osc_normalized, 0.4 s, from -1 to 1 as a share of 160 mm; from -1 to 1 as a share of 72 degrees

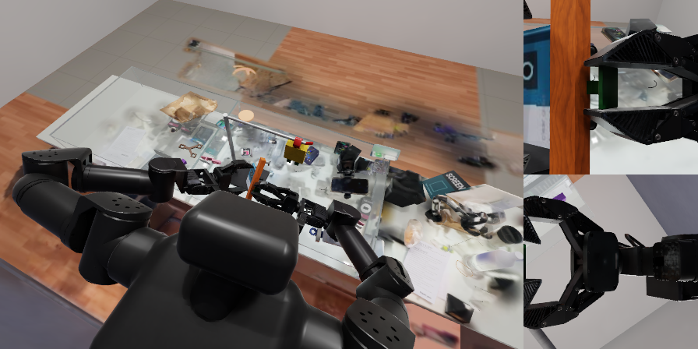R 349 106 161, -1 99 13, 58 -10 81, 30. L 401 153 130, 65 -55 -52, -57 10 -82, 103. Camera 22 -66 894, 46 21 -86, 41 -91 0

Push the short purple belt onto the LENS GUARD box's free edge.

[0.007, -0.005, 0.012, 0.001, -0.008, 0.001, 1.00, -0.130, 0.296, 0.065, -0.067, 0.021, 0.131, -1.00]
